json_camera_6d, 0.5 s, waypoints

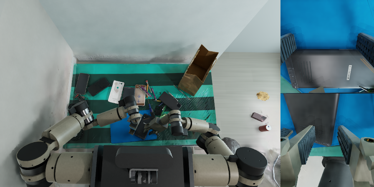R 48 249 1171, -42 47 78, 87 45 20, 31. L -29 212 1208, -1 30 95, 43 -86 27, 76. Camera 1226, 1 -30 -95
{"right": {"position": [0.048, 0.249, 1.171], "rotation": [0.259, -0.761, 0.595, 0.871, 0.450, 0.197], "gripper": 0.031}, "left": {"position": [-0.029, 0.212, 1.208], "rotation": [-0.901, -0.416, 0.123, 0.434, -0.858, 0.273], "gripper": 0.076}}

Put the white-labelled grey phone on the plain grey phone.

{"right": {"position": [0.047, 0.250, 1.176], "rotation": [0.258, -0.761, 0.595, 0.871, 0.449, 0.197], "gripper": 0.030}, "left": {"position": [-0.028, 0.214, 1.212], "rotation": [-0.900, -0.417, 0.124, 0.435, -0.858, 0.273], "gripper": 0.076}}
